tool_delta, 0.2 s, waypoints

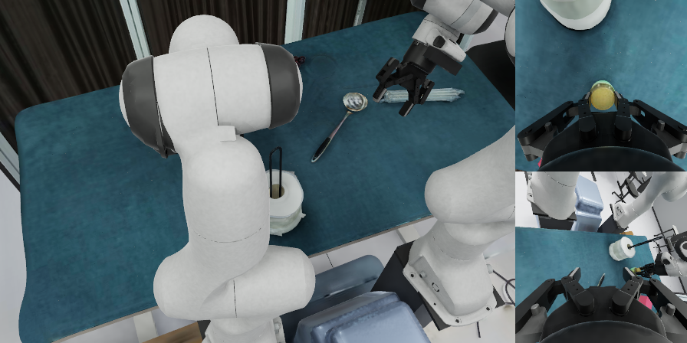R 314 843 741, -48 71 -52, -82 -57 -1, 85. L -121 998 693, 0 100 0, -77 0 -64, 43. Camera 1055, 0 84 55, 100 0 0

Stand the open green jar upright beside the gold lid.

R500500508498503508500 L519477440500500514460
